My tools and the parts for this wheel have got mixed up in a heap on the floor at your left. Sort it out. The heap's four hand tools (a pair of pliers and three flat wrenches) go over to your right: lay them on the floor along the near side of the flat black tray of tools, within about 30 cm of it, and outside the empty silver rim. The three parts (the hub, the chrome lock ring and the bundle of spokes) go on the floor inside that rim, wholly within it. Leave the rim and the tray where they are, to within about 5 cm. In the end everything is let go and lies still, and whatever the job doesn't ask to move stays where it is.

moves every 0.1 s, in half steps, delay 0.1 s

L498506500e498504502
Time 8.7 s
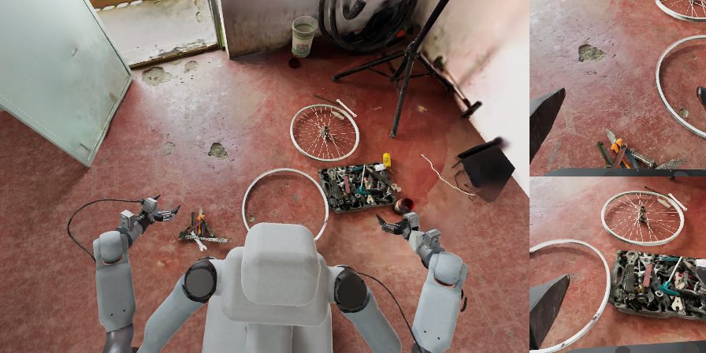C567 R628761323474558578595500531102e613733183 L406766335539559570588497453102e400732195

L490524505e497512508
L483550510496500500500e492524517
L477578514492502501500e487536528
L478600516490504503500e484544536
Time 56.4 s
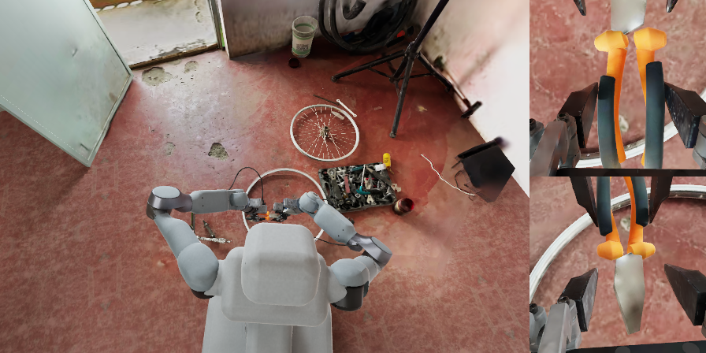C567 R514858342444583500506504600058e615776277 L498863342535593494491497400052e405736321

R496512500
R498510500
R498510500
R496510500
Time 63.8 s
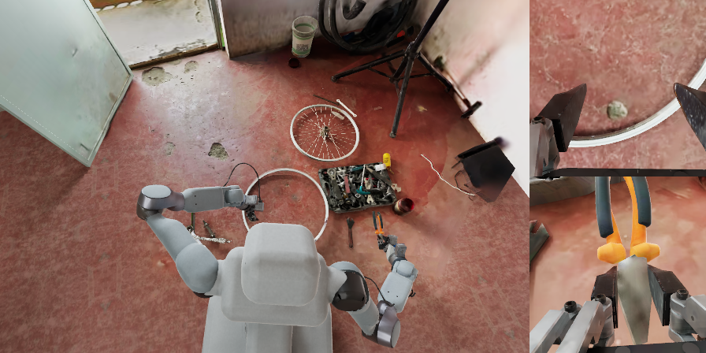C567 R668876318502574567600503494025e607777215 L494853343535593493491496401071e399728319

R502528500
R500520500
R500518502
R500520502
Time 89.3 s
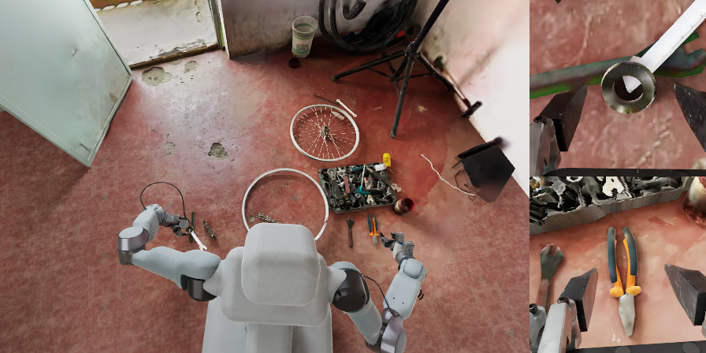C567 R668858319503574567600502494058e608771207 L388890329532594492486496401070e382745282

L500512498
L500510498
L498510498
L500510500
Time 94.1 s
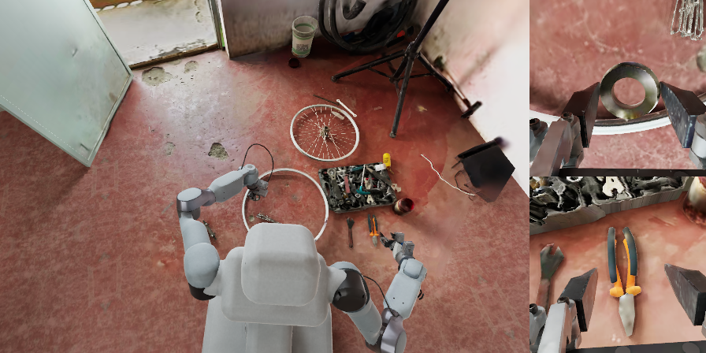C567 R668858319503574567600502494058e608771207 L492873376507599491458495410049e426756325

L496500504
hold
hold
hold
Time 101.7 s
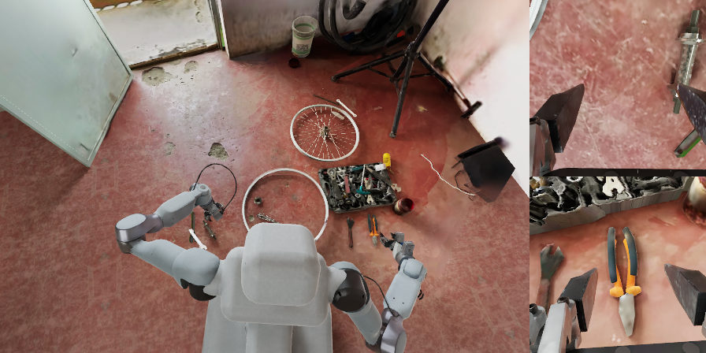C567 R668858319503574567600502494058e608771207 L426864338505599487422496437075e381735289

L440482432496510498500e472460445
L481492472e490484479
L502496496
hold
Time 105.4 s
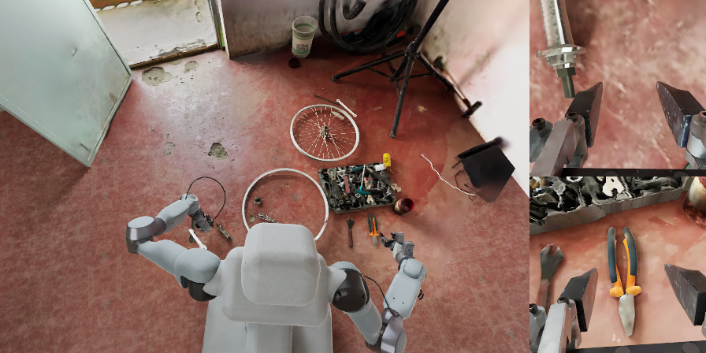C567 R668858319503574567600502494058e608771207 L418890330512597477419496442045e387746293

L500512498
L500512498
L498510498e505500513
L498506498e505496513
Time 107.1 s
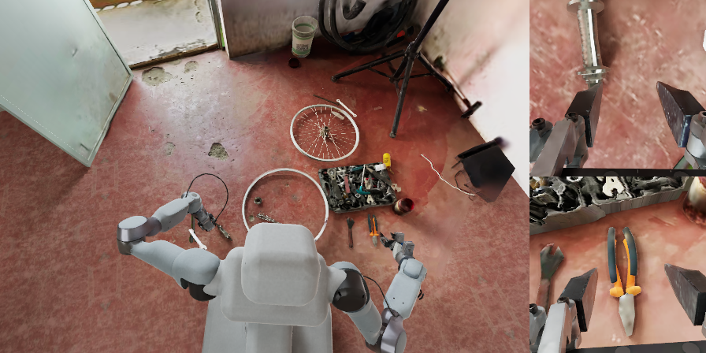C567 R668858319503574567600502494058e608771207 L426878329513596477422496438045e383739291

L528498495
L528500495500496500500
L528502495
L533502492500496498500
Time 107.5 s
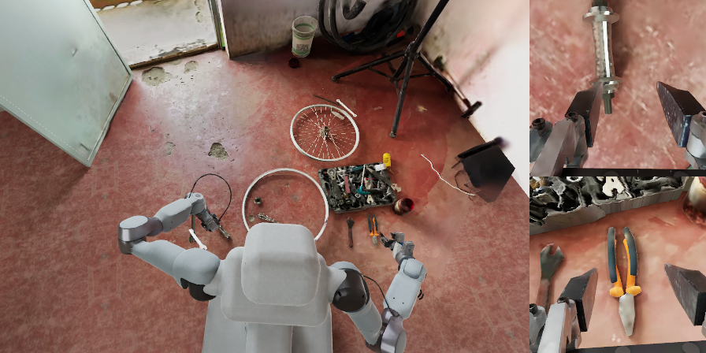C567 R668858319503574567600502494058e608771207 L430877329513597478423496436045e383739291

L534500494500496498500
L532502495500496500500
L528502495
L519512494498498500500
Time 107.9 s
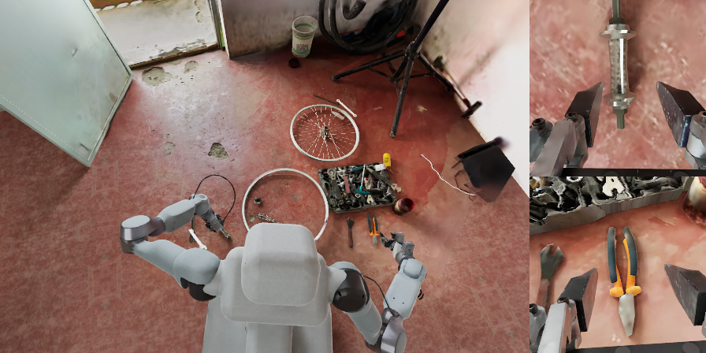C567 R668858319503574567600502494058e608771207 L437878328514597478425496434045e384741292

L514520497
L512524497500496500500
L508524495
L505522493
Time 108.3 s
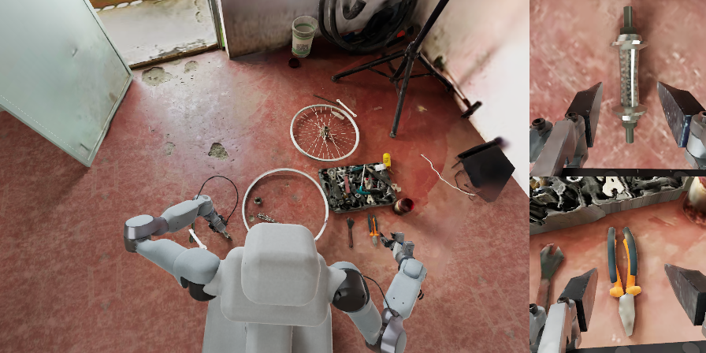C567 R668858319503574567600502494058e608771207 L440881328515597478426496433045e386743293

L508518497
L504518498
L500518498
L496518496
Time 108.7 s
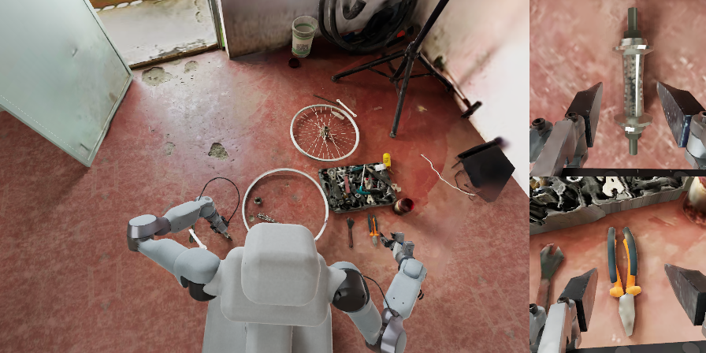C567 R668858319503574567600502494058e608771207 L441885327515597478427496432045e387746294

L496516498
L498514496
L500512498
L500512498
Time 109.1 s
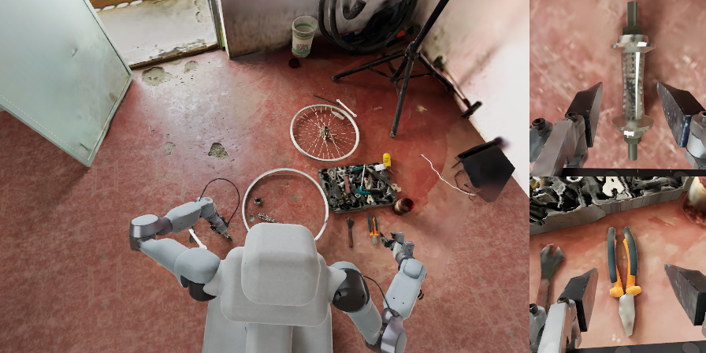C567 R668858319503574567600502494058e608771207 L441887327515597478427496432045e388747295

L498512498
L498512496
L498508496
L500506496
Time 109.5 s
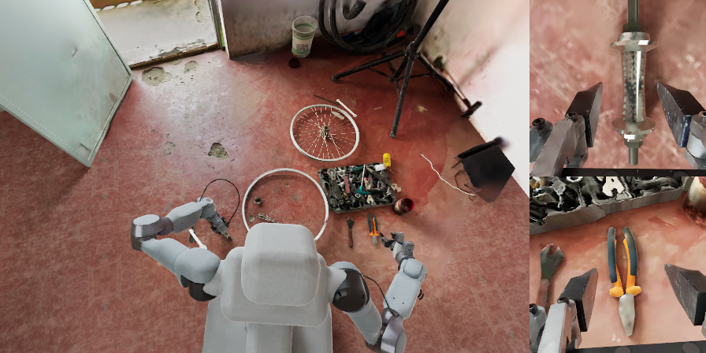C567 R668858319503574567600502494058e608771207 L441889327515597478427496432045e389748295

L500508498
L500512498
L500512496
L498512496
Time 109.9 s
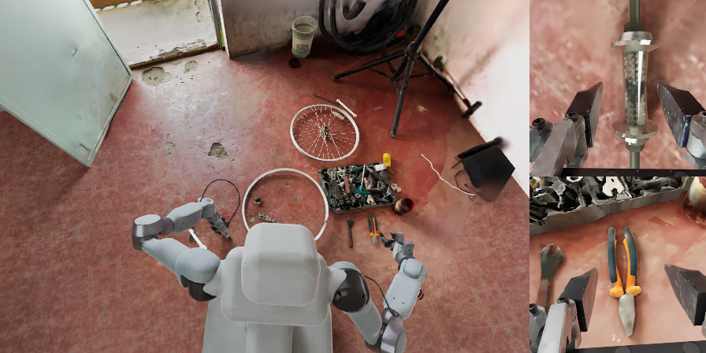C567 R668858319503574567600502494058e608771207 L441890327515597479427496432045e390749296

L498510496
L498510498
L500506498
L500504496
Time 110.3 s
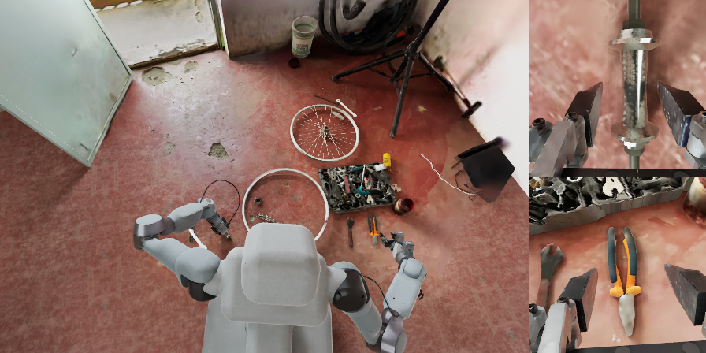C567 R668858319503574567600502494058e608771207 L441892327515597478427496432045e390750296

L500502496
L500502496
hold
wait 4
L500500500500500500460
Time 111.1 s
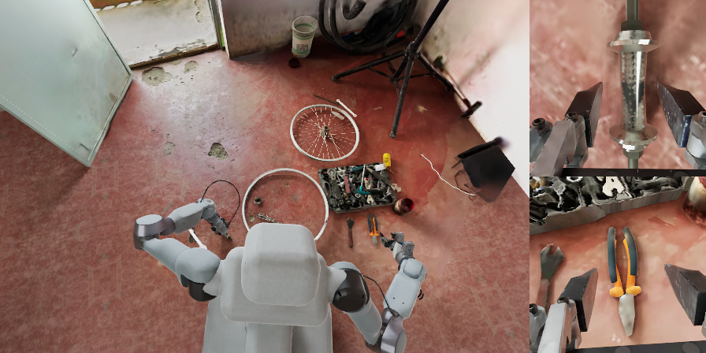C567 R668858319503574567600502494058e608771207 L441892327515597478427496432045e391750296

L500500500500500500460
L500500500500500500467
L500500502500498500481
L500500502500498500481
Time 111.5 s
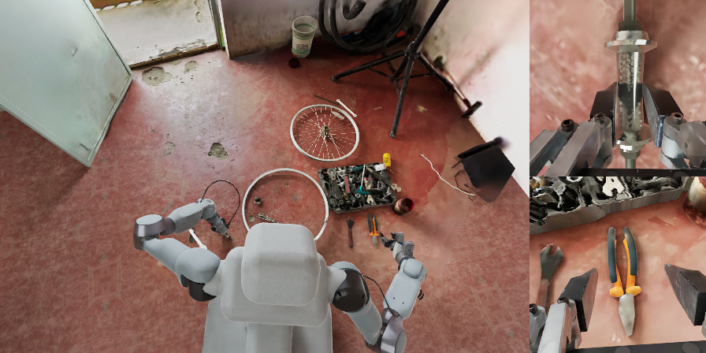C567 R668858319503574567600502494058e608771207 L441892327515596478427496432021e390750296

L500500502500500500480
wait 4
L500476502
L500450502
L511422511502494498490
L526408515502490498490
L542404520502484498490
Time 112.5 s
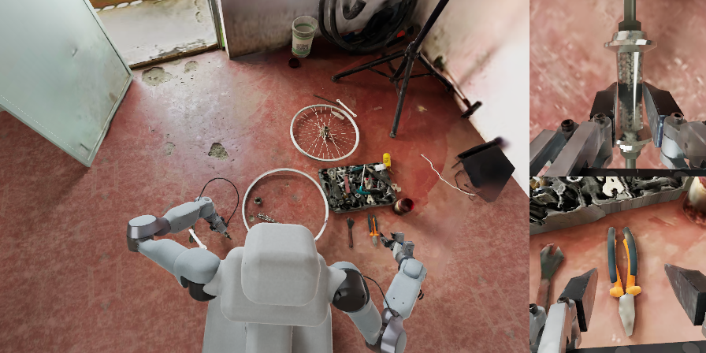C567 R668858319503574567600502494058e608771207 L441880327515596478430495429021e386744293

L553406524502480498490
L555412526502478498490
L551416525502480498490
L532448517502490498490
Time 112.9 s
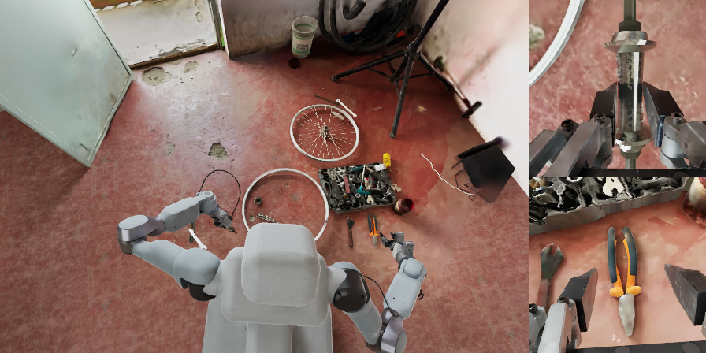C567 R668858319503574567600502494058e608771207 L449865330518596480440495420021e383739292

L513478509
L500496502
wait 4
L509502507500498500490e505504506
L531514523500494498490e519518524
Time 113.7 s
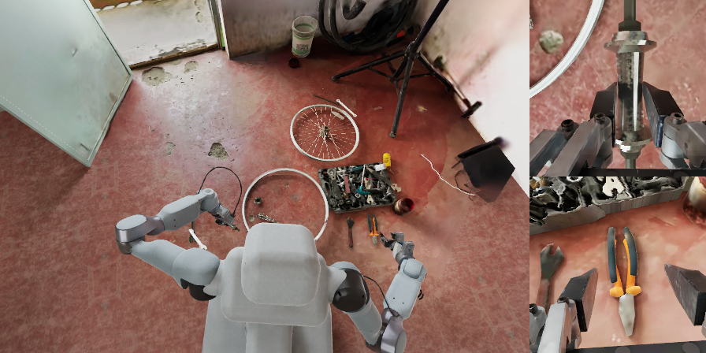C567 R668858319503574567600502494058e608771207 L452861331519596482443496418021e384739293

L565530543500490496490e539538548
L593542562500488498490e564552570
L617550574500486498490e585560583
L637550580500484498490e604560589
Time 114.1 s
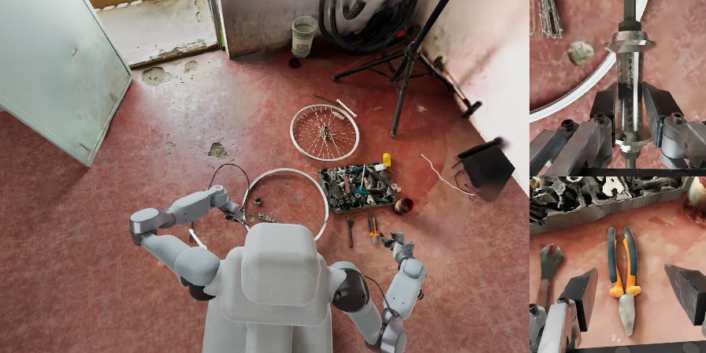C567 R668858319503574567600502494058e608771207 L467867340522596482449496414021e393745302

L645546577498484502490e620556588
L653538572500484502490e631548580
L652528566502486502490e632536570
L635520554502488504490e627526557
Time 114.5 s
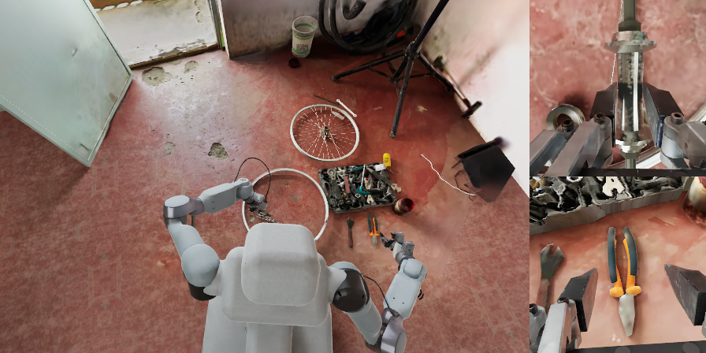C567 R668858319503574567600502494058e608771207 L499875354524596484459496409021e416756318

L617512544503488506490e613516542
L588506533502490504490e590508529
L552502521e554504516
L513502513e521500506
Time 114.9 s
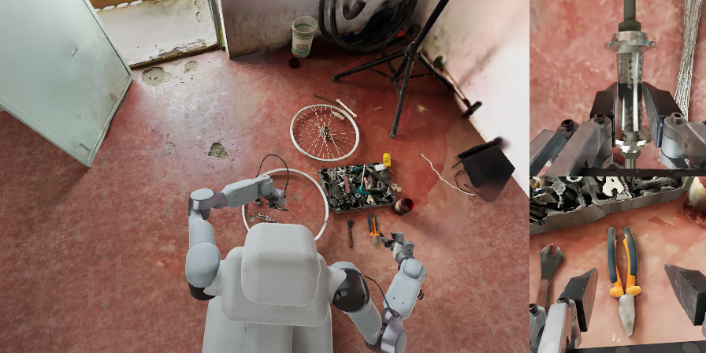C567 R668858319503574567600502494058e608771207 L522877360524596487465496406021e436759326

L499502506
hold
hold
hold
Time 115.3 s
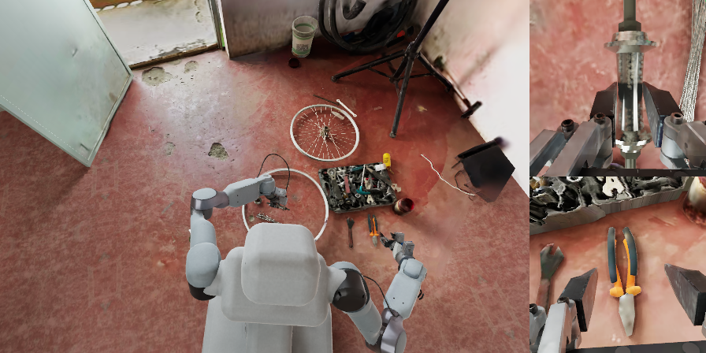C567 R668858319503574567600502494058e608771207 L522877361523596487465496406021e438760327

hold
L502510502
L502520500
L500526496
L497526494
L498524498
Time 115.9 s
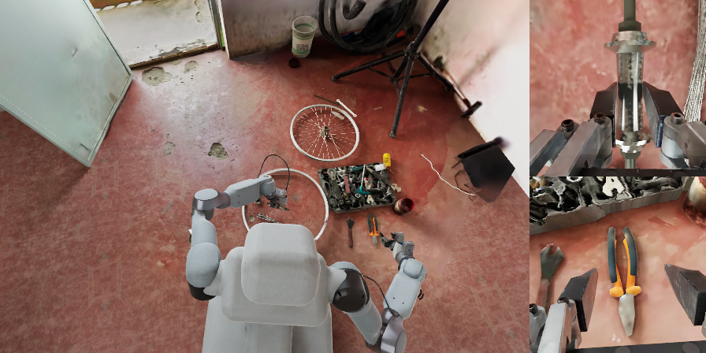C567 R668858319503574567600502494058e608771207 L523881362523596487466496406021e440761326

L500518498
L500516498
L500516498
L500516496
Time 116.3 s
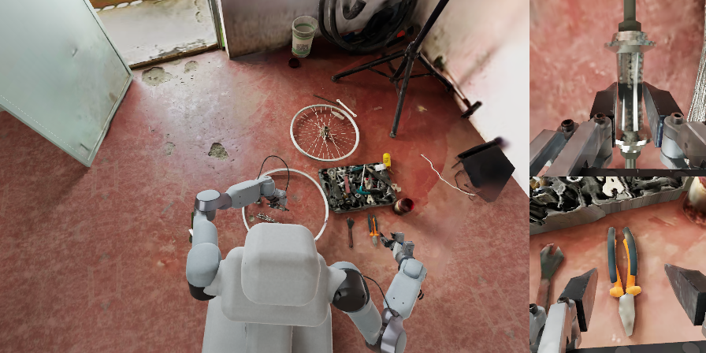C567 R668858319503574567600502494058e608771207 L523884362523596488466496406021e442762326

L500516496
L500514496
L502512498
L500512498
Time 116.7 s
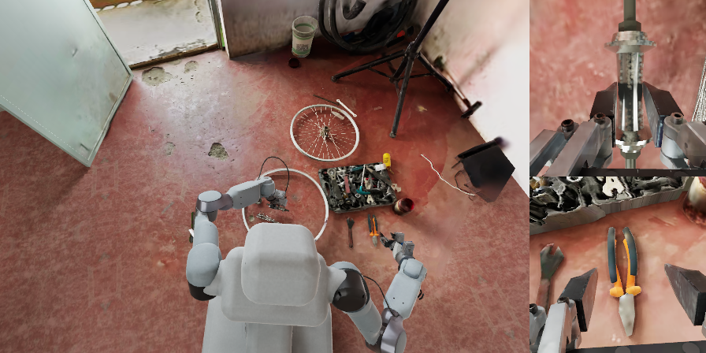C567 R668858319503574567600502494058e608771207 L523886362523596488466496406021e443763325

L500512498
L500510496
L500510496
L502510496
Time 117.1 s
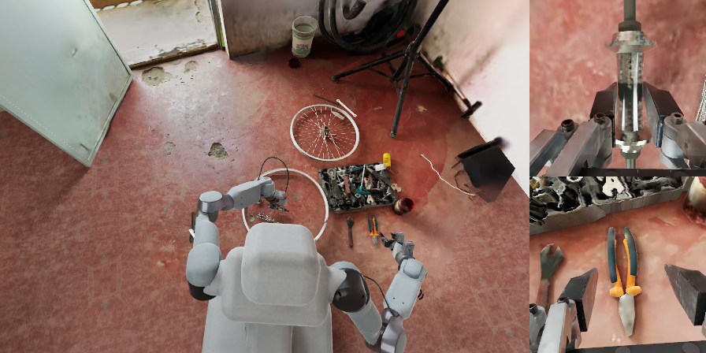C567 R668858319503574567600502494058e608771207 L522888362523596488466496406021e444764325

L500512496
L500512496
L500512496
L502512496
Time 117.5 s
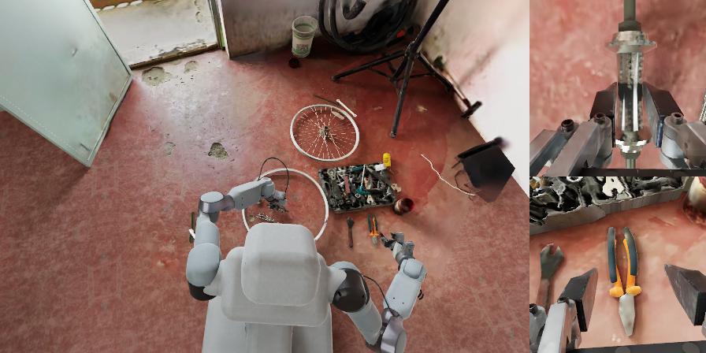C567 R668858319503574567600502494058e608771207 L523890362523596488466496406021e445765325

L500512496
L500508498
L500504498
L502502496
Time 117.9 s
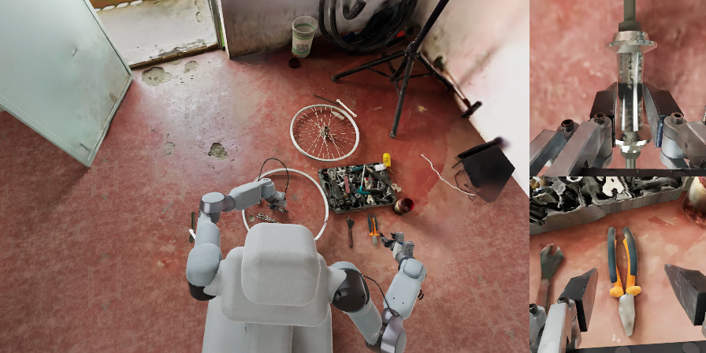C567 R668858319503574567600502494058e608771207 L522891362523596488466496406021e446765324

L502502496
L502502496
L502502496
L502502496
L502502496
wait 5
L500500500500500500522
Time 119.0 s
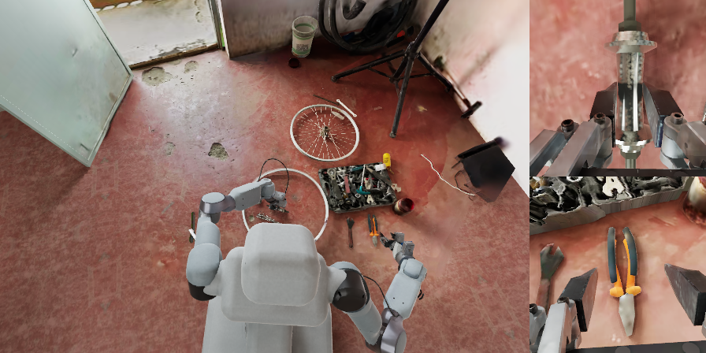C567 R668858319503574567600502494058e608771207 L523891361523596487466496406021e446765324

L500500500500500500522
L500500500500500500519
L498500500500500502506
hold
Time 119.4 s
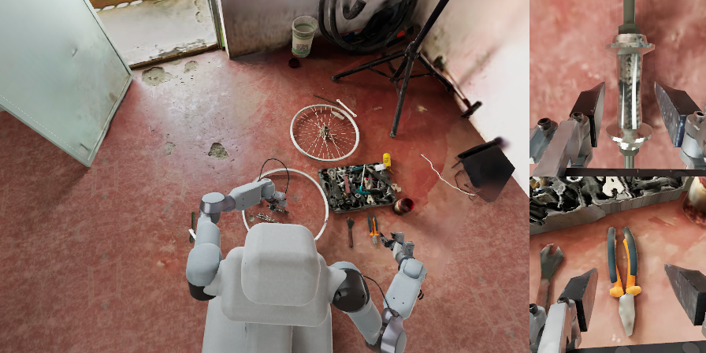C567 R668858319503574567600502494058e608771207 L523891361523596487466496406041e446765324

hold
hold
L498474502
L498450502
